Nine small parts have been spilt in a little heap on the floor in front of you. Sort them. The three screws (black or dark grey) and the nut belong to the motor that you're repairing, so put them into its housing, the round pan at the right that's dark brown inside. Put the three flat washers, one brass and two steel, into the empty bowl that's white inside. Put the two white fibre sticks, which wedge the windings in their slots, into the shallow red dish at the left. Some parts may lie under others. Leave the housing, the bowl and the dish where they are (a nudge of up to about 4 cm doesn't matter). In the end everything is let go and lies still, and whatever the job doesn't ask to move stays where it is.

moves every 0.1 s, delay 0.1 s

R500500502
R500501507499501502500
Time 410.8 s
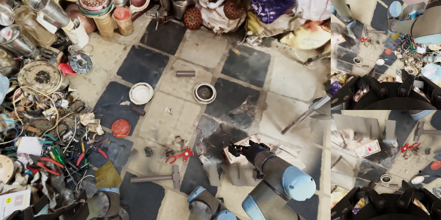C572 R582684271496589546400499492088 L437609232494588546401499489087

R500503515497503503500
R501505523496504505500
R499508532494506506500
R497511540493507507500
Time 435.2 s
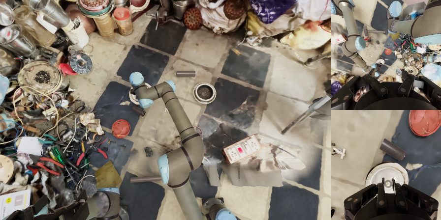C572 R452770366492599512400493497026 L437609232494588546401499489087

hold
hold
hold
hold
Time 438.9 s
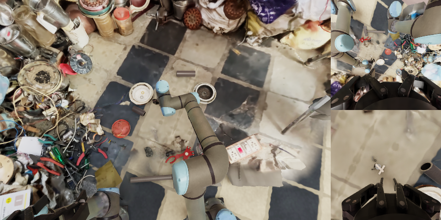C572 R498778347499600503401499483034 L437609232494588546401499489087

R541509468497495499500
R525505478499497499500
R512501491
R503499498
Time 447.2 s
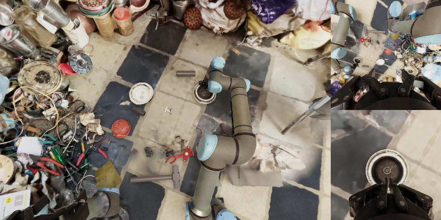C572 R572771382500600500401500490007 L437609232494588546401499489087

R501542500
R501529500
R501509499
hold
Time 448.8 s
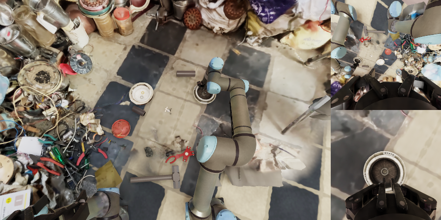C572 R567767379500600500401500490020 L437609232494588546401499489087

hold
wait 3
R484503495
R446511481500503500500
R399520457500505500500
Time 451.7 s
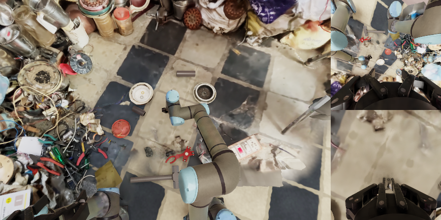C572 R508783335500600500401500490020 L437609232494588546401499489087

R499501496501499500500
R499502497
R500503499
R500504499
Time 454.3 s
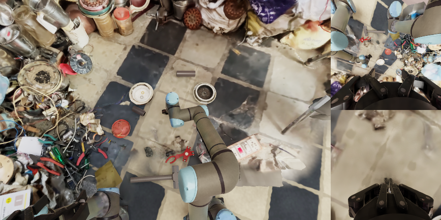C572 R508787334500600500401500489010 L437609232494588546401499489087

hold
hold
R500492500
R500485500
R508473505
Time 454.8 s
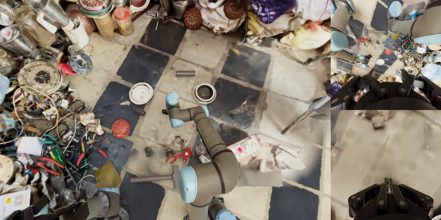C572 R508785334500600500401500489010 L437609232494588546401499489087

R516466511
R523461515
R523461515
R515474510
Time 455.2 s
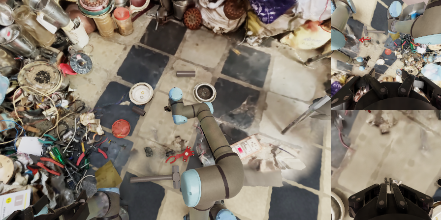C572 R514773338500600500401500489010 L437609232494588546401499489087

R507488505
R501498501
R501498501
R501498501
R501498501
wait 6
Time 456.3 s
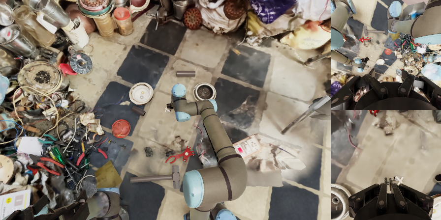C572 R516770339500600500401500489010 L437609232494588546401499489087

R506500508500502500500
R525499528500508500500
R552499554500517500500
R580501573499525500500
R600502579499530500500
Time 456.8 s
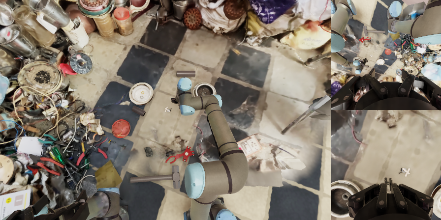C572 R531769355500600501400500506010 L437609232494588546401499489087

R611504574499531500500
R609505560500529500500
R594507543500524500500
R563507525499516500500
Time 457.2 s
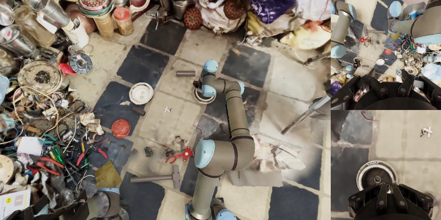C572 R570769379500600501409500541010 L437609232494588546401499489087

R529506511499508500500
R507504502
R500503499
R500503499
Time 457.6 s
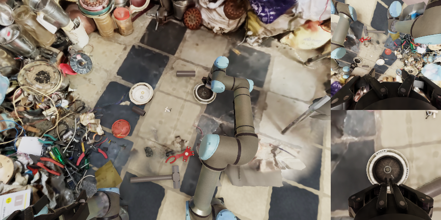C572 R577770382500600500412500548010 L437609232494588546401499489087

R500502500
R500502500
R500502500
R500502500
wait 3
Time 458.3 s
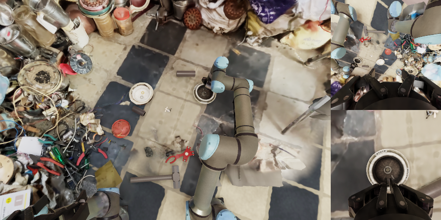C572 R577770382500600500412500548010 L437609232494588546401499489087

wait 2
R500511500
R500533500
R500542499
R500529499
R500509499
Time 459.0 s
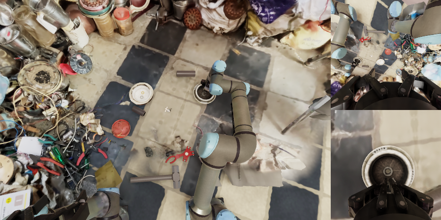C572 R577781382500600500412500548010 L437609232494588546401499489087

hold
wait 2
R500500499500500500507
R500500499500500500507
R500498500500500500507
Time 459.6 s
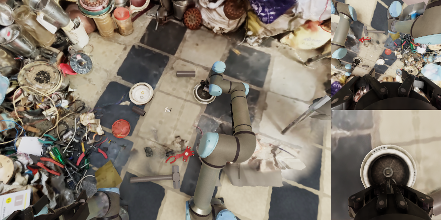C572 R577782382500600500412500548016 L437609232494588546401499489087

R500495500
R500481501
R500468500
R489462495
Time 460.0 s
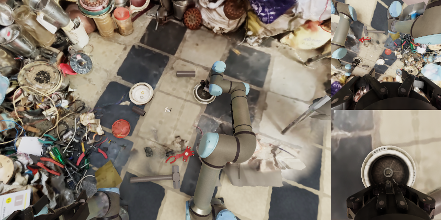C572 R577777382500600500412500548016 L437609232494588546401499489087

R478467489
R469472484
R469474483
R480483489
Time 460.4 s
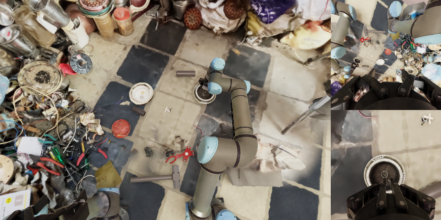C572 R568767377500600500412500548016 L437609232494588546401499489087

R490491495
R498498500
R499498500
R499498500
R499498500
R499498501
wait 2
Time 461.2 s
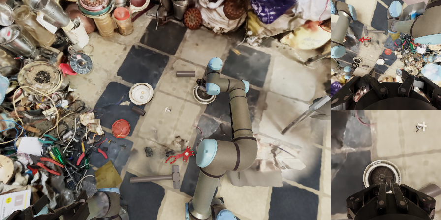C572 R566764376500600500412500548016 L437609232494588546401499489087

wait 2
R496502498
R485505495500504500500
R470509490500509500500
R456512485500514500500
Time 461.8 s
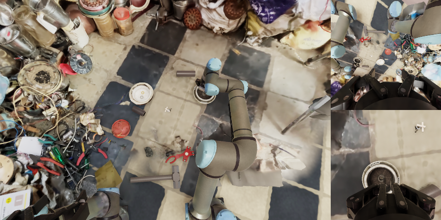C572 R561766374500600500414500552016 L437609232494588546401499489087

R446516479500517500500
R439518473500520500500
R435519468500522500500
R436519464500522500500
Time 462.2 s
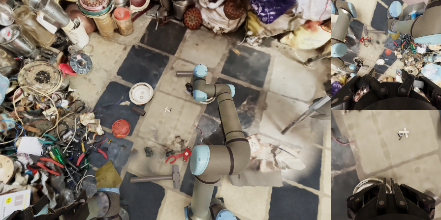C572 R540772365500600500429501570016 L437609232494588546401499489087

R439518463500521500500
R446517463500519500500
R455514467500517500500
R466511473500513500500
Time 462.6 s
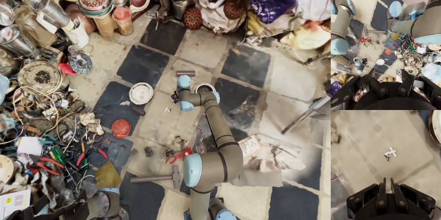C572 R520778352501600499448501586016 L437609232494588546401499489087

R479506483501508500500
R490503492501503500500
R498501498
hold
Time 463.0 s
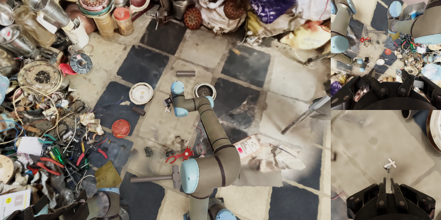C572 R515780347501600500454500589016 L437609232494588546401499489087

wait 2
R497502499500501500500
R495504498
R493505497499502500500
R493507497
R493507497499502500500
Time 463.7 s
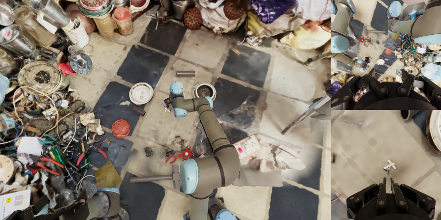C572 R513781347501600500456501590016 L437609232494588546401499489087

R494505498
R494505498500502500500
R495505498
R495506498
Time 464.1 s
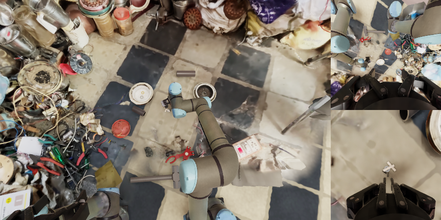C572 R511782346501600500458500591016 L437609232494588546401499489087

R496505498
R497505498500501500500
R498505498
R499505499
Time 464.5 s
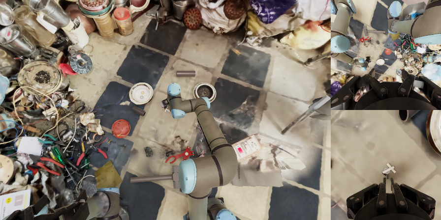C572 R511783346501600500459500591016 L437609232494588546401499489087

R499505499
R499505499
R499505499
R500505499
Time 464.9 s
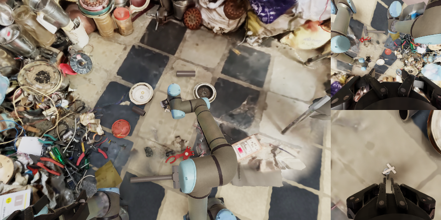C572 R510784346501600500459500591016 L437609232494588546401499489087

R500505499
R500505499
R500506500
R500506500
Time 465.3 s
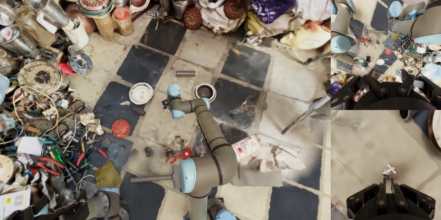C572 R510785346501600500459500591016 L437609232494588546401499489087

R500506500
R500504500
R500504499
R500503499
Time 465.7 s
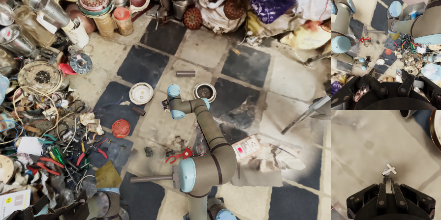C572 R510786346501600500459500591016 L437609232494588546401499489087

R500503499
hold
hold
hold
hold
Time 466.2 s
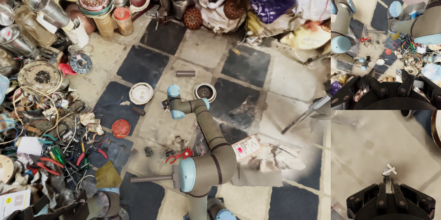C572 R510787345501600500459500591016 L437609232494588546401499489087

hold
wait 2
R500500500500500500488
R500500500500500500488
R500499500500500500488
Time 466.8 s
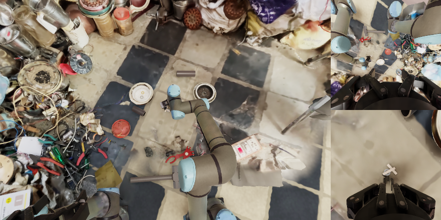C572 R510787345501600500459500591007 L437609232494588546401499489087

hold
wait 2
R500492500
R500486500
R508474505
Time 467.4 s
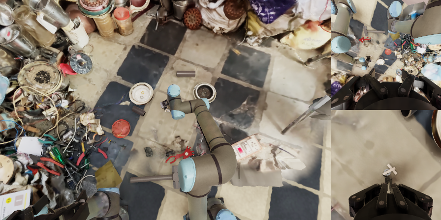C572 R510785345501600500459501591007 L437609232494588546401499489087

R517467509
R525462512
R525462511
R516475508
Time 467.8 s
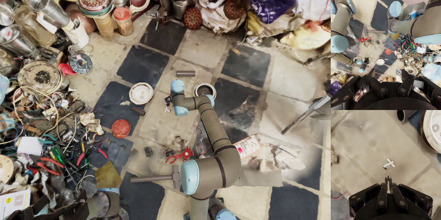C572 R517773349501600500459501591007 L437609232494588546401499489087

R507488504
hold
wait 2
R518499512500502500493
R561498538500508500493
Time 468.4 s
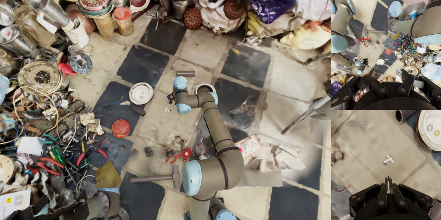C572 R519770350501600500459500591007 L437609232494588546401499489087

R618499564500515500493
R595502548500512500493
R610503543500513500493
R614504534499513501493
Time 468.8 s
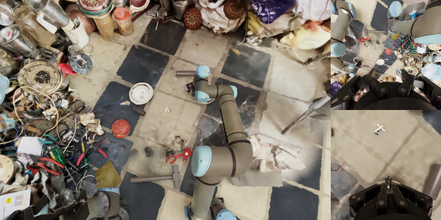C572 R552770368501600500472500596007 L437609232494588546401499489087

R602502530499511501493
R560504512499506501493
R519503503
R516502503
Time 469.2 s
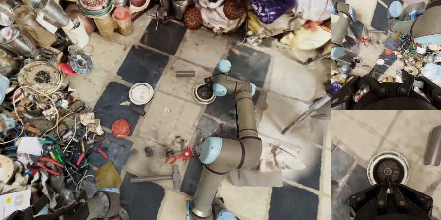C572 R583770377500600500484500599007 L437609232494588546401499489087

R500502500
R499502499
R499503499
R499503499
R500502500
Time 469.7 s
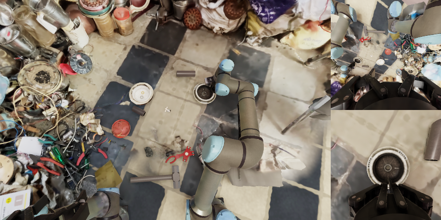C572 R583770377500600500484500599007 L437609232494588546401499489087

hold
hold
hold
hold
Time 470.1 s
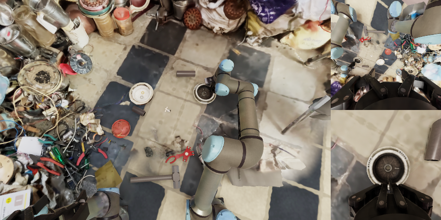C572 R583770376500600500484500599007 L437609232494588546401499489087

R500511500
R500532500
R500542500
R499529500
R500510500
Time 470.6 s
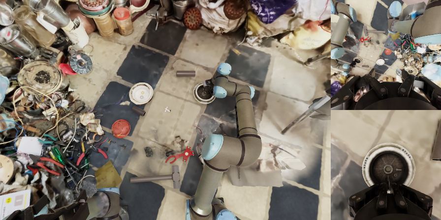C572 R583781377500600500484500599007 L437609232494588546401499489087

hold
hold
hold
R500500499500501500514
R500500499500501500508
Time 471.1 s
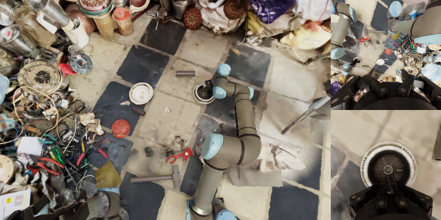C572 R583781377500600500484500599007 L437609232494588546401499489087

R500498500500500500508
R500495501
R500481501
R500468500
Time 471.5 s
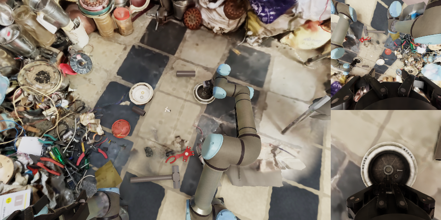C572 R583781376500600499484501599015 L437609232494588546401499489087

R489462495
R478467489
R469472484
R469472484
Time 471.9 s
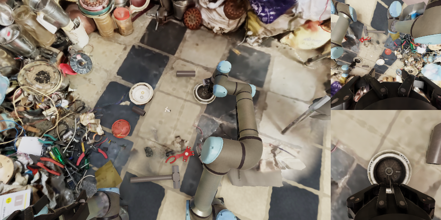C572 R577769373500600499484501599015 L437609232494588546401499489087

R480482490
R491491495
R499498499
hold
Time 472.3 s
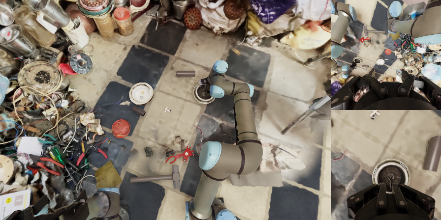C572 R572765371500600499484501599015 L437609232494588546401499489087

R500497500
R500497500
hold
hold
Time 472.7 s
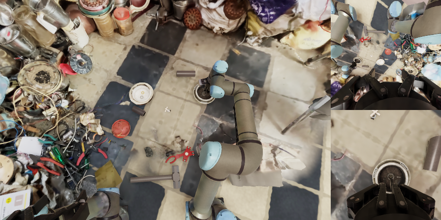C572 R572764371500600500484500599015 L437609232494588546401499489087

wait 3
R491503498500501500500
R467509491500504500500
R435517479500508500500
R408523466500511500500
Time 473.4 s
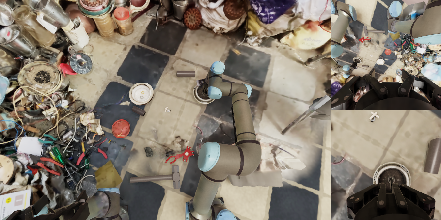C572 R562767367500600499488501599015 L437609232494588546401499489087

R395526453500513500500
R395527445500514499500
R406525441500513499500
R426520448501510500500
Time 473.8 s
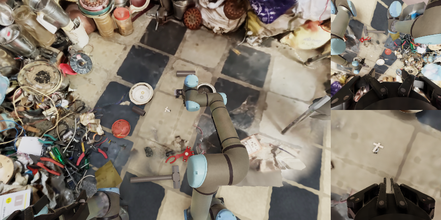C572 R525777348501600499505501600015 L437609232494588546401499489087

R453513463501507500500
R479506483500503500500
R495502496
hold
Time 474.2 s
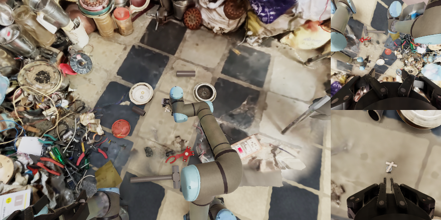C572 R513780339500600499511500599015 L437609232494588546401499489087

hold
hold
R498503501500500500511
R495505502500500500511
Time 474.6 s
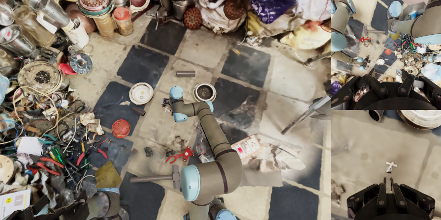C572 R513780339500600499511501599015 L437609232494588546401499489087

R493505502500500500511
R492505501
R493504500
R494505500
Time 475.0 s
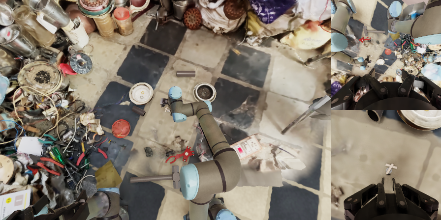C572 R511782339500600499511501599026 L437609232494588546401499489087

R495504501
R495504501
R495503501
R495503500
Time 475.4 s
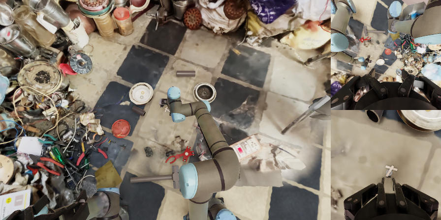C572 R509783340500600499511501599026 L437609232494588546401499489087

R497502501
R498502500
R499503500
R499504500
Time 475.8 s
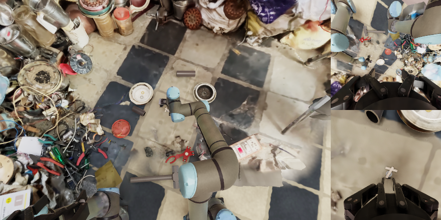C572 R509783340500600500511500599026 L437609232494588546401499489087

R499505499
R499504499
R499503499
R499504499
